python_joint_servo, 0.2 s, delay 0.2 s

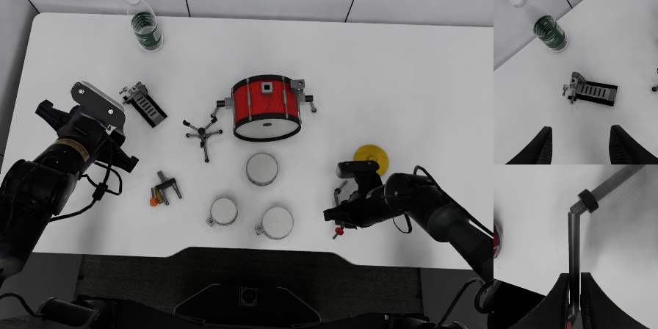R joints 19 96 -42 22 43 -10, 221 -174 58, -7 27 -96, 19 -94 -27, 6. L joints -13 66 -49 15 32 14, 335 272 240, 69 -1 -72, -42 -82 -39, 39. Camera 100 16 864, 27 2 -96, 6 -100 0
right.servo_j([0.332, 1.674, -0.726, 0.387, 0.743, -0.178])
right.gripper.move(0.006)
left.servo_j([-0.234, 1.157, -0.857, 0.258, 0.559, 0.252])
left.gripper.move(0.039)

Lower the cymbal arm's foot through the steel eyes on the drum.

right.servo_j([0.400, 1.689, -0.783, 0.693, 0.806, -0.420])
right.gripper.move(0.000)
left.servo_j([-0.268, 1.202, -0.823, 0.382, 0.404, 0.336])
left.gripper.move(0.040)
